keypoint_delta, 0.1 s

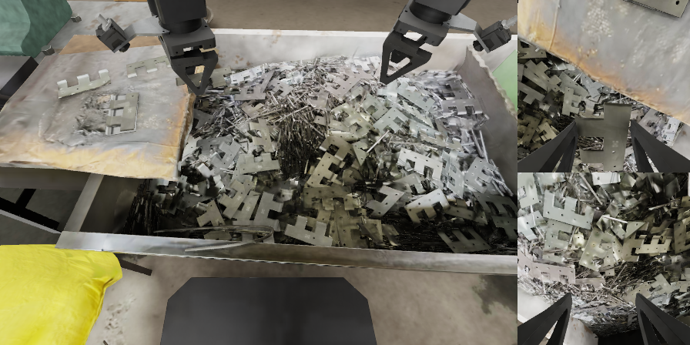R 236 257 369, -7 100 5, -52 1 -85, 65. L -113 259 341, -6 100 -1, -43 -1 90, 52. Base. Camera 503, 0 86 51, 100 0 0

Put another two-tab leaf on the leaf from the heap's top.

R500500500503500504498500496 L457493531512501491496501515 B500500500
